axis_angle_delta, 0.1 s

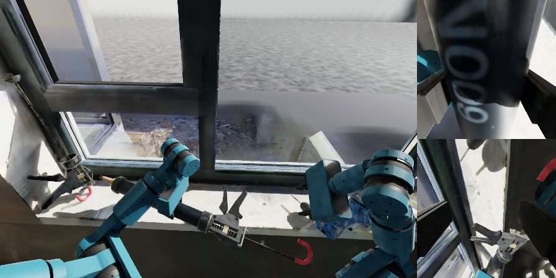R 441 -294 198, 41 12 -90, -91 12 -40, 71. L 495 118 74, 5 6 -100, 93 -37 2, 54. Base. Camera 56 0 708, 81 -1 -59, 0 -100 1

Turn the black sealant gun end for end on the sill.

right position: -0.2 -0.6 0.1; rotation: -0.08 0.93 -0.35 0.3; gripper: 7.2
left position: 1.1 0.5 -0.5; rotation: -0.09 0.65 0.75 7.5; gripper: 1.3
base: 0.0 0.0 0.0
